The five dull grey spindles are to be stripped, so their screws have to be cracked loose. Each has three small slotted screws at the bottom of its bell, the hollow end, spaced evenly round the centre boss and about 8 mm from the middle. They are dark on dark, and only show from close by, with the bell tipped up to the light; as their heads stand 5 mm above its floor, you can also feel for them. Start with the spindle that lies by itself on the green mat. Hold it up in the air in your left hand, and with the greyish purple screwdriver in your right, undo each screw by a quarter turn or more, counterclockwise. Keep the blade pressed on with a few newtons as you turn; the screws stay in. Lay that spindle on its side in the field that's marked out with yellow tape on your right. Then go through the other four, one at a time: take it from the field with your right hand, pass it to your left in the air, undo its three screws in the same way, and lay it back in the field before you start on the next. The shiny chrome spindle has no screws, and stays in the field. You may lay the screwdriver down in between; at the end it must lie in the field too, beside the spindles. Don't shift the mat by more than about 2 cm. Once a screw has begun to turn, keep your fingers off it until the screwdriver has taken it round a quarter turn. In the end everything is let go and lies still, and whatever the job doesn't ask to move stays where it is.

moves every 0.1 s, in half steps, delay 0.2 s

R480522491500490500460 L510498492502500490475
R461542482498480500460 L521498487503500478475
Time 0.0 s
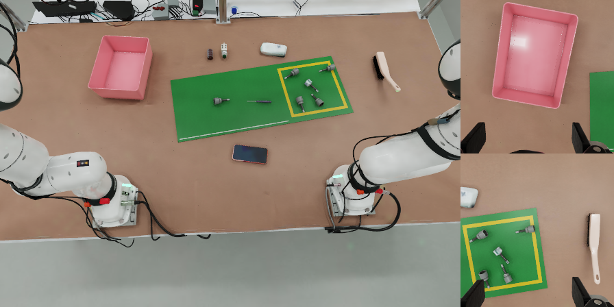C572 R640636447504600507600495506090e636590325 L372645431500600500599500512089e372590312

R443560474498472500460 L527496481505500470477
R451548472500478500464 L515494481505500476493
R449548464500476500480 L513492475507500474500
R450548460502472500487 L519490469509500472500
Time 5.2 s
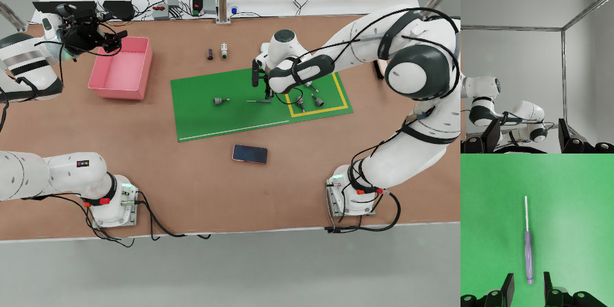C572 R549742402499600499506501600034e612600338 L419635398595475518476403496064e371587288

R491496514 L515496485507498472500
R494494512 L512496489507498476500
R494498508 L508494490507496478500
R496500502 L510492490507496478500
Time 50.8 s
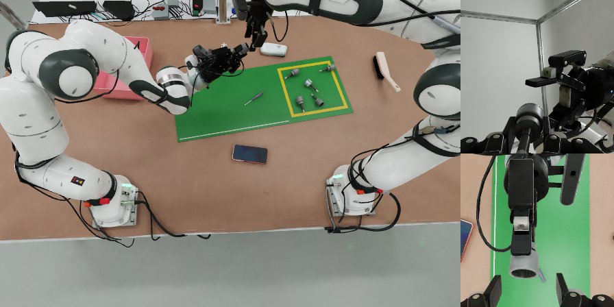C572 R520662404479598494479501598060e618591322 L516663400582445517446416490032e399609339

R524526493494504546500
R524526493494504546500
R522524493494504546500
R520522493492506546500
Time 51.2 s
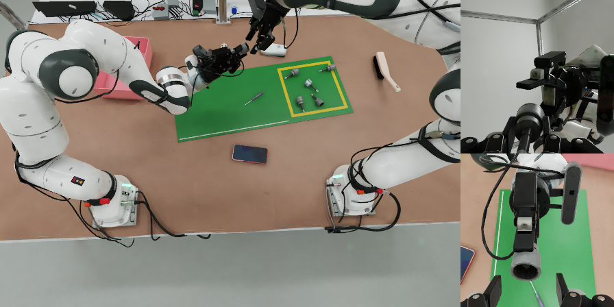C572 R521664403454588488478502598060e623589316 L516663400582445517446416490032e399609339

R520522495492506546500
R518520495492506546500
R518520497492506546500
R516520497492506544500
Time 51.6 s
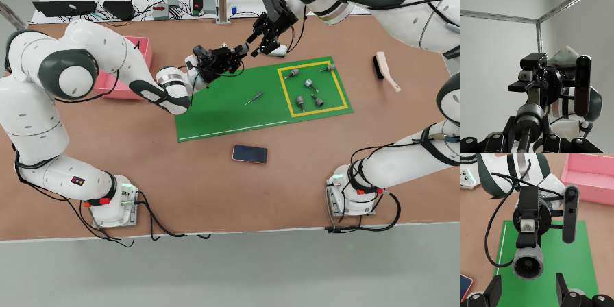C572 R521666402433572484478501598060e626588314 L516663400582445517446416490032e399609339

R512524493492504544500
R506526490490502540500
R504526494493502532500
R500528498493502524500
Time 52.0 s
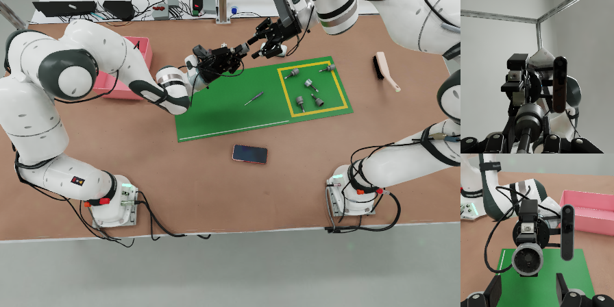C572 R521667402417552483479500598060e627588315 L516662400582445516446416490032e399609339

R494526500493502522500
R492524498493502522500
R492524498491502522500
R498524500493502516500
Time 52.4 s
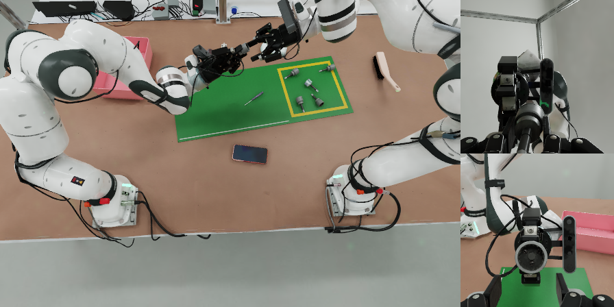C572 R519669401410539481479499598060e626588318 L516662400582445516446416490032e399609339

R504522502494502510500
R506518504496502504500
R508514502
R508512502
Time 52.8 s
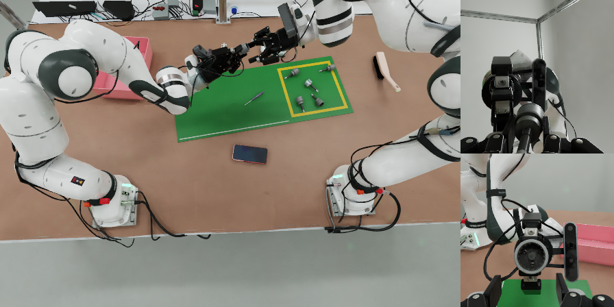C572 R518670400407531480479499598060e625589320 L516662400582445516446416490032e399609339

R508512502
R508512502
R506512500
R502508500
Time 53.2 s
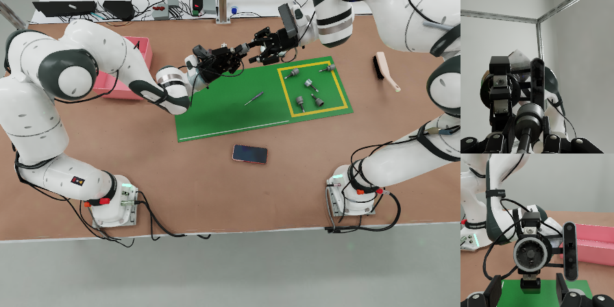C572 R518671401407531481480500598060e625589321 L516662400582445516446416490032e399609339

R500504500
hold
hold
hold
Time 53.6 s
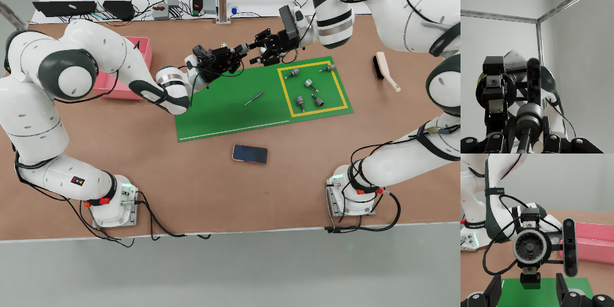C572 R519672401407530481480501598060e625590321 L516662400582445516446416490032e399609339

R528496505500500500474
R558494512500500500474
R585492516500500500476
R574494509502500498493
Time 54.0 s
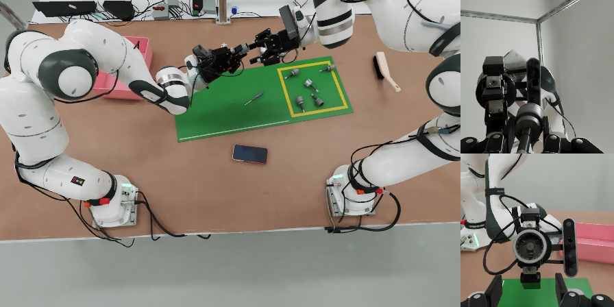C572 R520672401406530481480501598051e626590321 L516662400582445516446416490032e399609339

R572518505502494494500
R566540501502488492500
R564556501502484490500
R554578510502482490500
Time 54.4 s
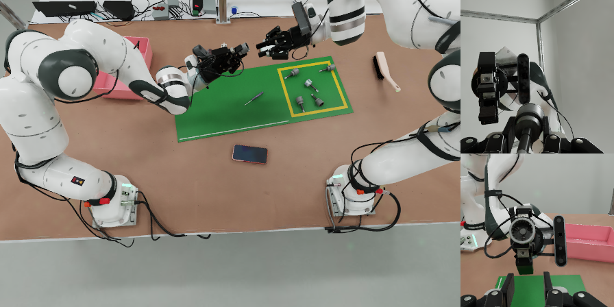C572 R530672406406528482481500598035e628590323 L516663400582445516446416490032e399609339

R541594516502480490500
R529604521502478490500
R517578519502482492500
R515578523502480492500
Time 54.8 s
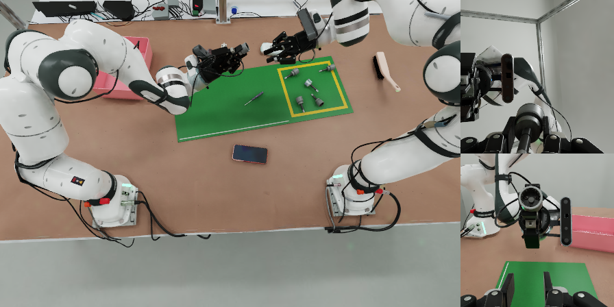C572 R538681406408530477475499597035e628591328 L516663400582445516446416490032e399609339

R517582523502478490500
R523590525502476490500
R519570523502482492500
R521576523500482492500
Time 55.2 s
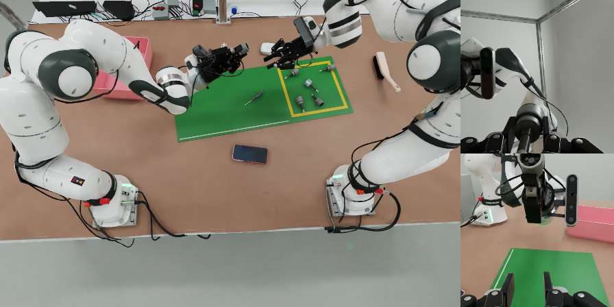C572 R540693408410532470468499595035e626596338 L516663400582445516446416490032e399609339

R523582523502480490500
R525590523502478490500
R519570519502480490500
R521576521502480492500
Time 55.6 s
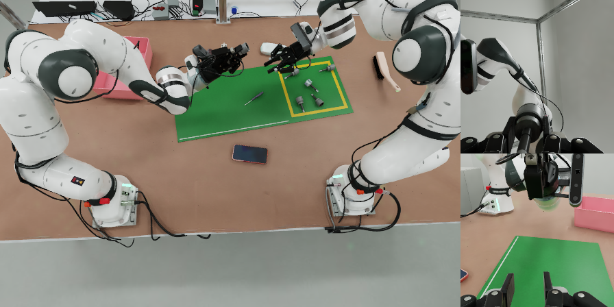C572 R542704411413534465462499593035e624602347 L516663400582445516446416490032e399609339

R523582521502478490500
R527592523502478490500
R523574521500482492500
R523578521500480492500
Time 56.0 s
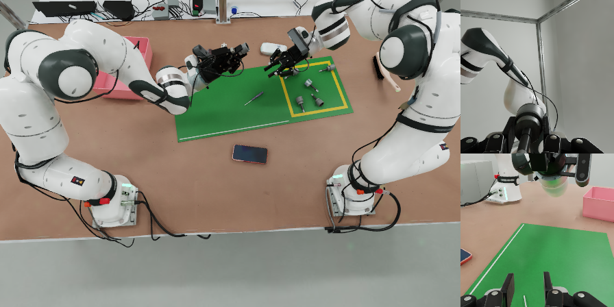C572 R545714413416536459456498590035e622609354 L516663400582445516446416490032e399609339

R527584521502478490500
R527588523502478490500
R523574521502480490500
R521568519502482492500
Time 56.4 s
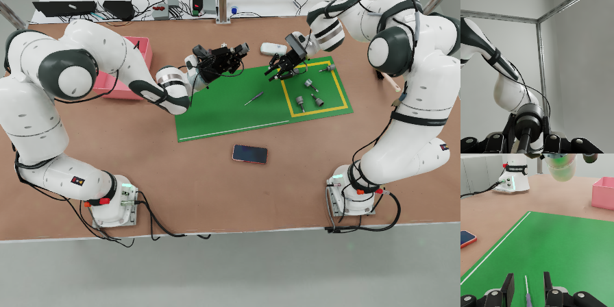C572 R547725416419537454450499586035e621617362 L515662400582445516446416490032e399609339

R521560517502482492500
R521554515502484492500
R521548513502484492500
R520542511502486492500
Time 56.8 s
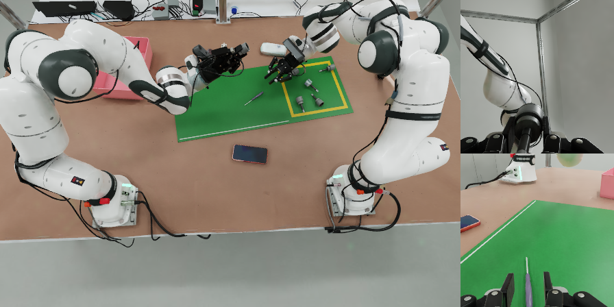C572 R549734418423538450445499584035e621625367 L515662400582445516446416490032e399609339

R518536509500488492500
R518532507500488492500
R518530507500488492500
R518530507502488492500
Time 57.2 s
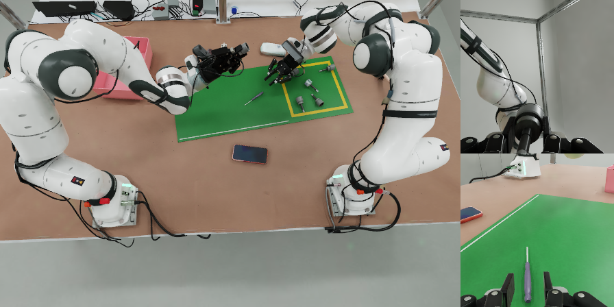C572 R550739419424539447443499582035e620630370 L515662400582445516446416490032e399609339

R518530507502488492500
R518526505502490492500
R516520503500490492500
R516514501500492492500
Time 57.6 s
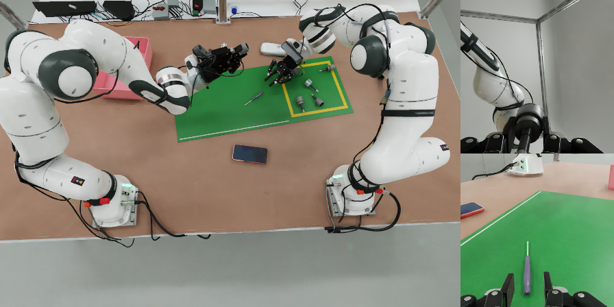C572 R550741420426539446441499581035e620633371 L515662400582445516446416490032e399609339

R514512501500492492500
R514510501500492492500
R514510499500492492500
R512510501500494494500
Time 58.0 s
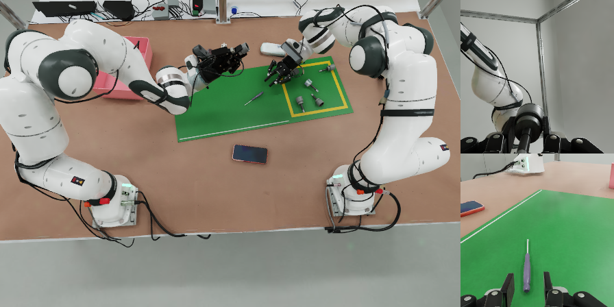C572 R551742420426540445440499580035e620634371 L515662400582445516446416490032e399609339

R506508500
R502504500
hold
hold
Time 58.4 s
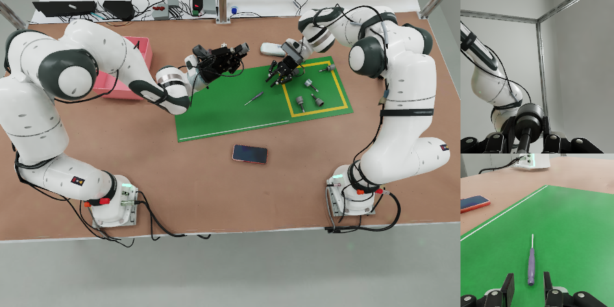C572 R552743420429542444438499578035e620635372 L515662400582445516446416490032e399609339

hold
hold
hold
hold
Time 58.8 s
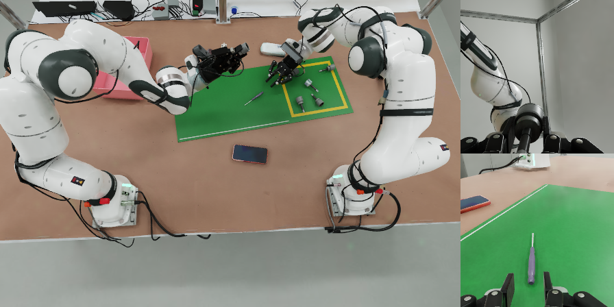C572 R552744420429542443438500578035e620635372 L515662400582445516446416490032e399609339

R477508481
R455516464
R440524451
R436530449
R442528454
R453526466
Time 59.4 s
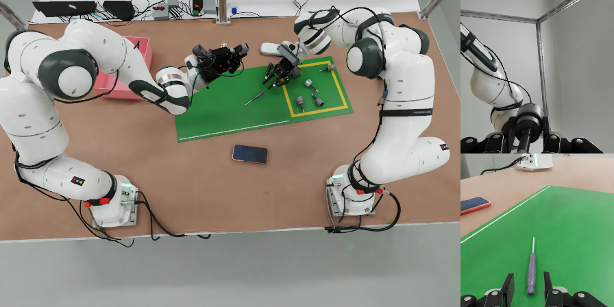C572 R547745416430542441436501577035e618635371 L515662400582445516446416490032e399609339

R465522477502508502500
R475520487502508502500
R482520493502508502500
R484520495502510504500
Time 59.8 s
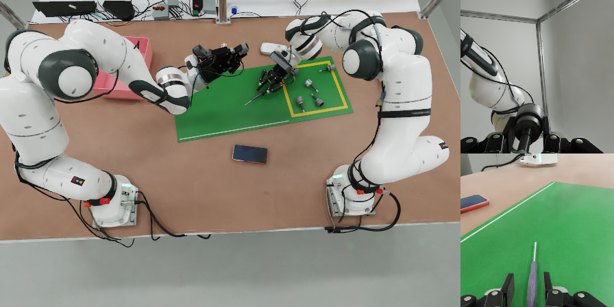C572 R541749411432543440434502576035e615635371 L515662400582445516446416490032e399609339

R486520497502510504500
R484520497502508504500
R484522495502508504500e510506504
R484522497504508504500e510506506
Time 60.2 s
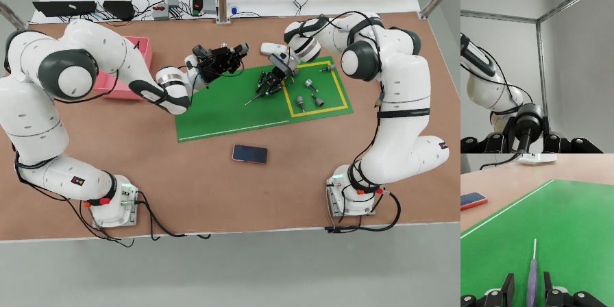C572 R541751410432543440435503576035e614637371 L515662400582445516446416490032e399609339

R486516499504506504500
R494510500502506504500
R498510500502506504500
R498510500502504502500
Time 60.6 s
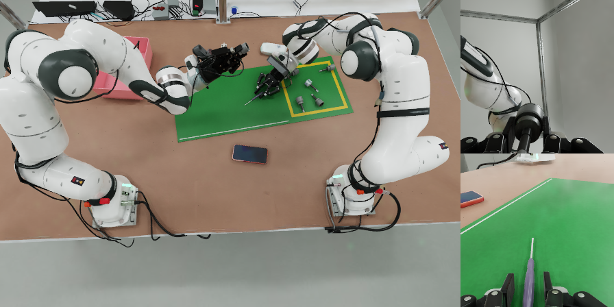C572 R539753409431542441436502577035e614638371 L515662400582445516446416490032e399609339

R498510500504504502500
R498510500504504502500
R500510500
R500510498
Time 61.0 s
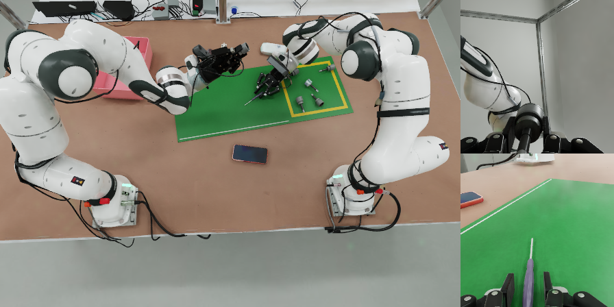C572 R539753409431542441436502577035e615638372 L515662400582445516446416490032e399609339

R502510498
R502510498
R502510498
R500510498
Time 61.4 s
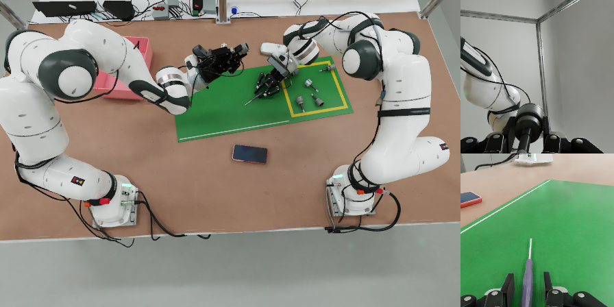C572 R538753410430541442437501577035e616638372 L515662400582445516446416490032e399609339

R500510498502502500466
R502510498502502500466
R502510498502502500467
R504510494500500498484
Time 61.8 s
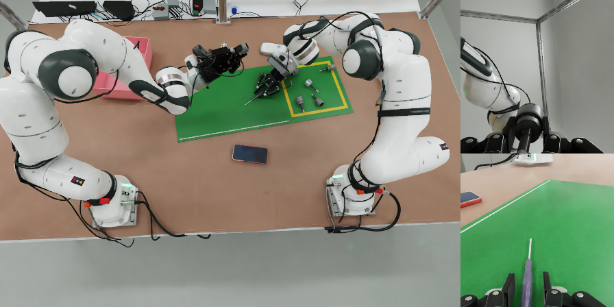C572 R538753410429541442437501578025e616638372 L515662400582445516446416490032e399609339

R504510494500500498490
R504510494500500498490
R504510494500500498490
R504510494
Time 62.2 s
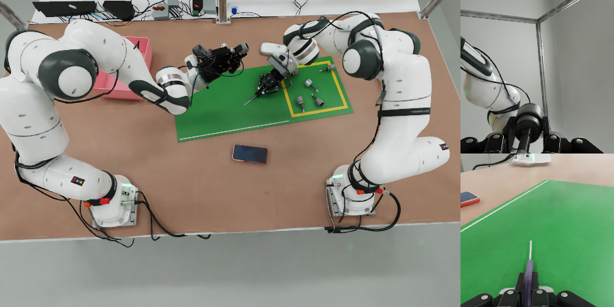C572 R538753410429541443437500578010e616637372 L515662400582445516446416490032e399609339

R504510494
R504510494
R504510494
R504510494
R504510494
R504510494
R504510494
R504510494
R504510494
R504510494
R504510494
R508480496 L500500500510492502490
R512452499 L500500500522486505490
R514422501 L500500500530480507490
R514418501 L502500500526482505490
R518398497498502496490 L502500498528482505490
R520388491496504492490 L504500496530480507490
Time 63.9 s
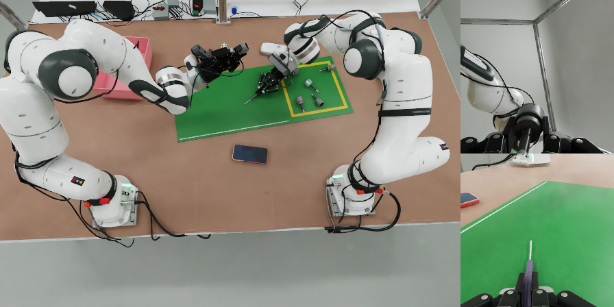C572 R538751411429542444438499578011e616636371 L515663400582446517449417479032e399609339

R523378487494506490490 L506500494534478507490
R523398485494504490490 L506500494526482507490
R523394483493506488490 L508498492516490505490
R525394481491510484490 L508498494508494502490
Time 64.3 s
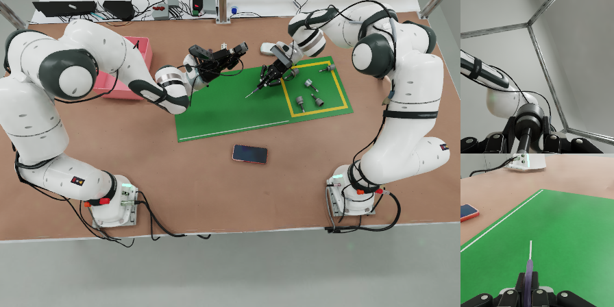C572 R539739413428544446440500580011e618627367 L515663401582445517454420462032e399609339

R525388479491512480490 L506498494506496502490
R523404479493510482490 L506498496
R523400479493510480490 L506498496
R523400479493512478490 L506496496
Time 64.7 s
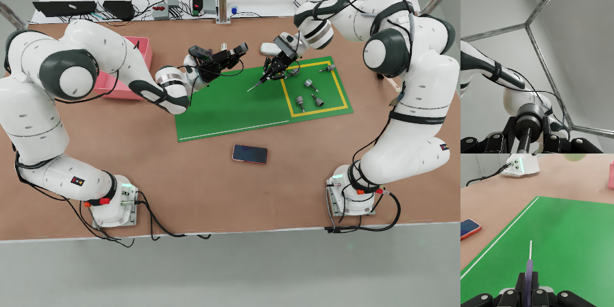C572 R541726414428547449445506583011e619618361 L515663400582446516456421457032e399609339

R523394479493512476490 L504494498
R519412479495510480490 L502494502
R519408479495510480490 L500496502
R521406479495512478490
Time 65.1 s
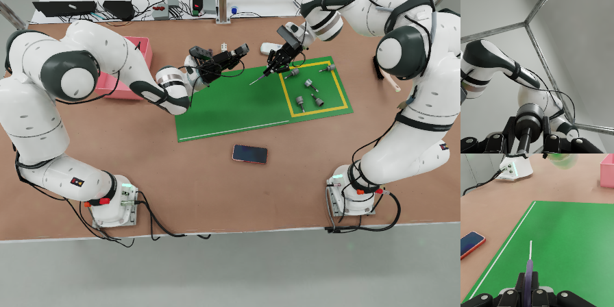C572 R543714414429551452451513586011e621609354 L516663400582446516457421456032e400609338

R523398481493514476490
R519414483495512480490 L500504500
R519408481495512480490 L500504500
R519404481495512480490 L500504500
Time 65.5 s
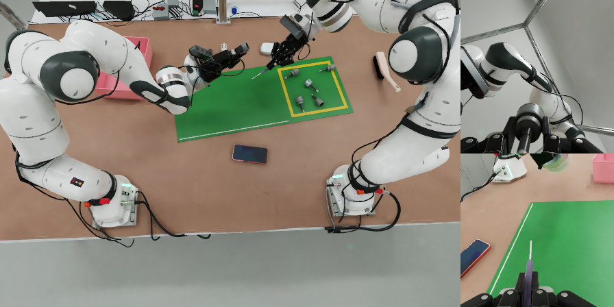C572 R545701413431557456459519589011e623602345 L516662400582445516457422456032e400609338

R521396481493514478490 L500504500
R519412479495510482490 L500504500
R519406477495510482490
R521402477493512480490
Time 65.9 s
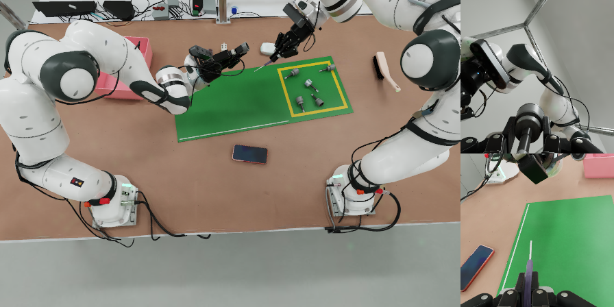C572 R547691414433562459466523591011e624597339 L516662400582446516457421456032e400609338

R523394477491514478490
R519410479493510482490
R519404481493510482490
R519400485493512480490
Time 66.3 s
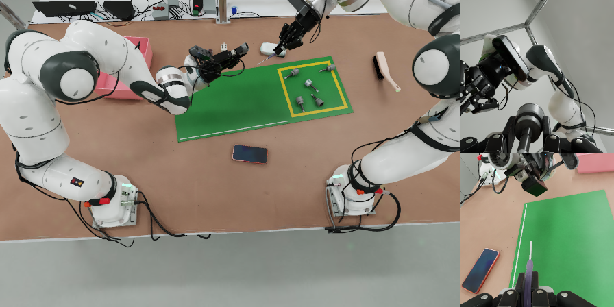C572 R549680413436567462475528593011e626593332 L516663400582446517457421456032e400609338

R521390487491514478490
R516406489493510482490
R509402486493510482490
R503400484493512480490
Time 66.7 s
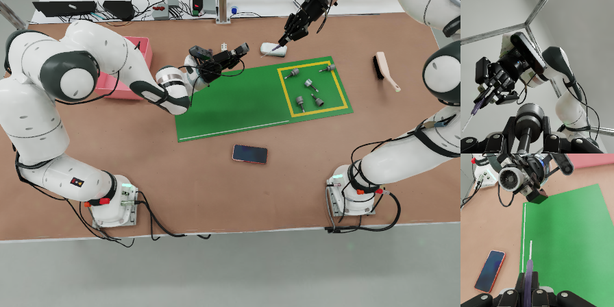C572 R551668412439571465484532593011e628591326 L516663400582446517457421456032e400609338

R499402484493514478490
R483412481495510482490
R471426479497504488490
R461446478496500492490
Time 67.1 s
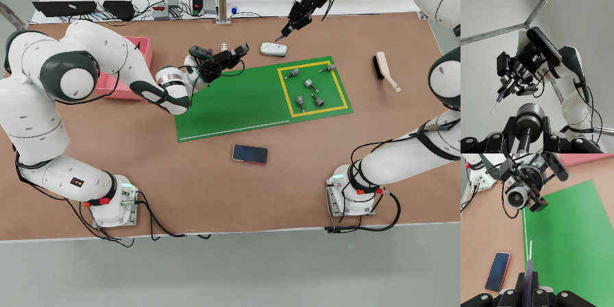C572 R550657412443575467493535593011e628590323 L516663400582446517457421456032e400609338

R461464480496500494490
R467474483496500494490
R478478489496500494490
R480480495
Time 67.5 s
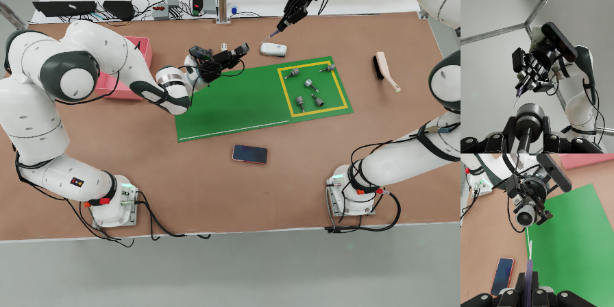C572 R544651410444576468495535593011e628589322 L516663400582446517457421456032e400609338

R482480497
R480482499
R478482499
R476482499
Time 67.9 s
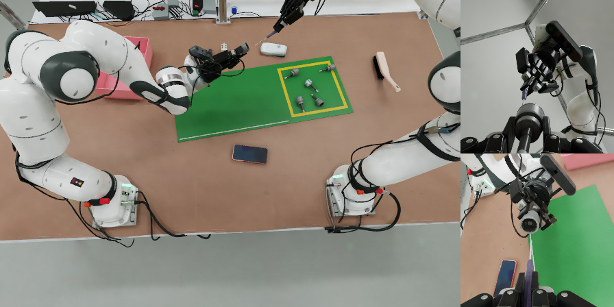C572 R542650408445576467495536593011e627589322 L516663400582446517457421456032e400609338

R476482499
R482482499
R488482501
R494482502
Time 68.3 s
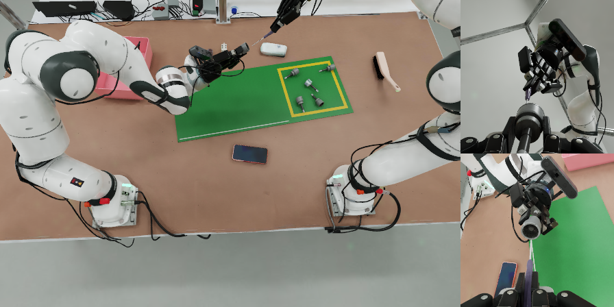C572 R538650408445577467495536593011e626590322 L516663400582446517457421456032e400609338

R496482504
R496484502
R496484502
R498486500
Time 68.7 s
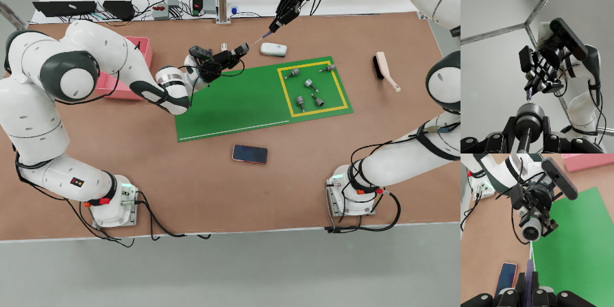C572 R538649408445577467495536593011e626590322 L516663400582446517457421456032e400609338

R500490498
R504496498
R504500498
R504502500
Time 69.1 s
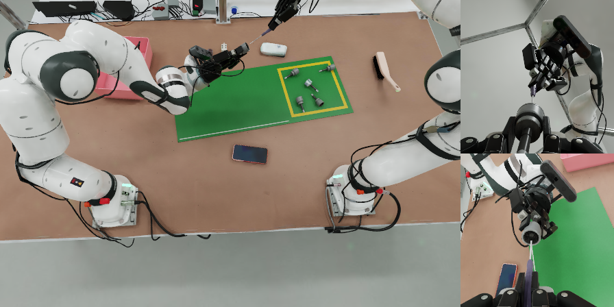C572 R537647408446577468496536593011e626590323 L516663400582446517457421456032e400609338

hold
hold
hold
hold
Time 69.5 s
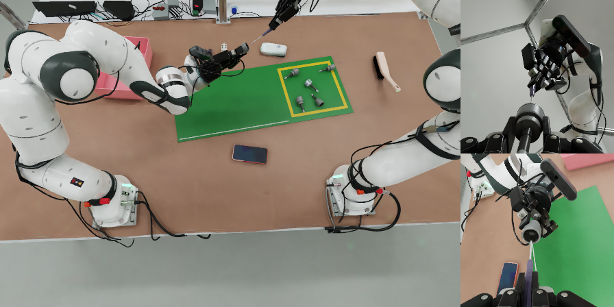C572 R537647408446577467496537593011e626590323 L516663400582446517457421456032e400609338

hold
R496500498
R490500498
R488502498
R486504499
R486506501
R486508503
R488506503
R488506505
